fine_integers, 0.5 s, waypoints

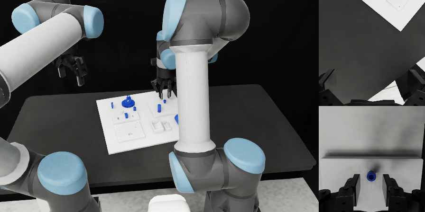R 580 -107 67, 0 0 -100, 17 -99 0, 28. L 329 248 318, 0 0 -100, -69 -73 0, 85. Camera -576 66 824, 81 -10 -58, -13 -99 0
57959,-10743,6656,-31283,-2655,-42,2779,32911,24765,31784,-29168,11608,-59,8493

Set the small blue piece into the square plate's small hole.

58017,-10741,4214,-31279,-2648,-42,2171,32908,24767,31777,-29168,11608,-55,8491
